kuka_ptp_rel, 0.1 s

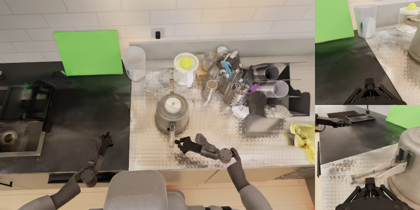R joints -9 53 -16 -98 39 -9 47, 373 -142 120, 39 90 -18, 92 -40 0, 0. L joints 4 70 44 -123 -51 -14 34, 432 216 126, 95 -24 -21, -25 -97 0, 0. Camera 4 -46 1222, 47 0 -88, -3 -100 -1

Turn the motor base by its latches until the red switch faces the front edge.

R: PTP_REL {A1 -0.17, A2 -0.18, A3 -0.05, A4 -0.17, A5 0.11, A6 -0.05, A7 -0.16}
